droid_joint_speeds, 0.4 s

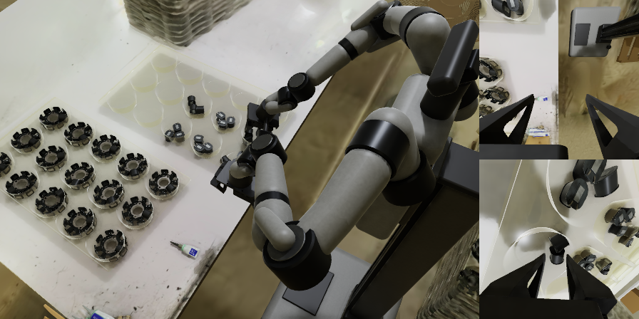R joints -47 48 -80 -105 -28 27 -36, 434 -116 36, 36 14 -92, 81 44 39, 37. L joints -55 74 -74 -141 -5 57 -57, 312 182 160, 2 0 -100, -100 0 -2, 89. Camera 42 666 1110, 28 -50 -82, -87 -49 0

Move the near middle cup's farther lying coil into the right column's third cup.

[0.05, -0.04, 0.00, 0.06, -0.02, -0.01, 0.03, 0.58, 0.00, 0.00, 0.00, 0.00, 0.00, 0.00, 0.00, 0.01]
